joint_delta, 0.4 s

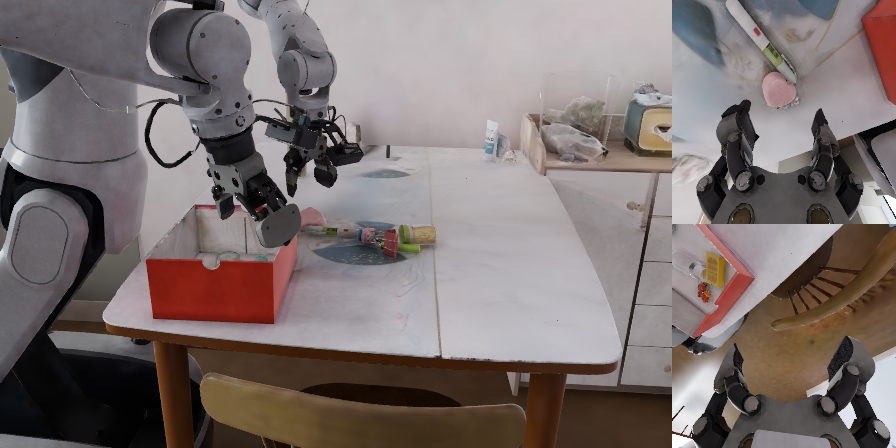R joints 5 -6 -11 -108 -12 -23 61, 373 -366 203, 17 20 -97, 76 -64 0, 119. L joints 7 -52 16 -97 7 19 -63, 357 162 93, 0 0 -100, -68 -74 0, 77. Camera 562 -1132 512, -11 93 -36, 99 11 0

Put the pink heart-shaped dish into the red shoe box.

R500500500500500500500501 L508505505516503486510501
